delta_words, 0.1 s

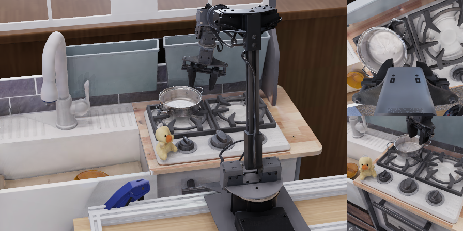R 65 730 1282, -9 100 5, 98 9 -16, 35. Camera 830, 0 54 84, 100 0 0

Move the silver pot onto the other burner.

R left 1 down 11 away 2 tipnear 1 cw 1 tipleft 1 close 1
